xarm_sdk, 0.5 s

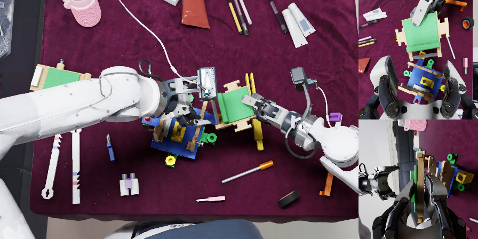R 439 -133 220, 52 79 -32, -2 -37 -93, 16. L 421 -35 251, 12 -74 -66, -99 -11 -6, 86. Camera 118 21 1326, 24 0 -97, 2 -100 0
right.set_servo_cartesian([438.8, -132.8, 219.7, -109.2, -9.9, -30.0])
right.set_gripper_position(109)
left.set_servo_cartesian([421.0, -34.7, 250.5, -175.0, -48.8, -87.2])
left.set_gripper_position(582)

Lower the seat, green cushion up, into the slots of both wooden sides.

right.set_servo_cartesian([438.7, -132.7, 219.8, -109.2, -9.9, -29.9])
right.set_gripper_position(0)
left.set_servo_cartesian([419.4, -29.4, 264.4, -143.4, -26.2, -127.3])
left.set_gripper_position(210)
